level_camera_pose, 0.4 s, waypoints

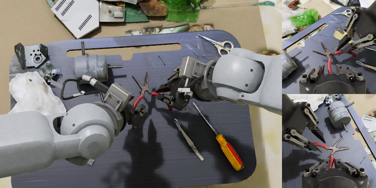R 39 1071 299, -48 87 13, 24 -1 97, 12. L -8 1071 281, 29 86 41, 82 -1 -57, 29. Camera 1137, 0 96 27, 100 0 0
R510768325452587513524499597012 L498768320529586541582499443029

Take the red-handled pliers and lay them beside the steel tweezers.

R510768325451586512523499597000 L498768320529586542582500442000
